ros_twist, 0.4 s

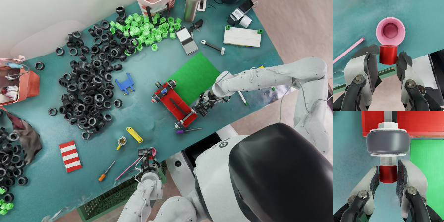R 280 -75 68, -13 52 -85, 97 24 0, 23. L 154 305 99, 37 -13 -92, -37 -93 -2, 22. Camera 296 130 1265, 4 -2 -100, -48 -88 0

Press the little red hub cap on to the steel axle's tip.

right_twist: {linear: {x: 0.000, y: 0.000, z: 0.000}, angular: {x: 0.00, y: 0.00, z: 0.00}}
right_gripper: {position: 0.000}
left_twist: {linear: {x: 0.044, y: -0.101, z: 0.000}, angular: {x: -0.03, y: 0.05, z: -0.68}}
left_gripper: {position: 0.000}
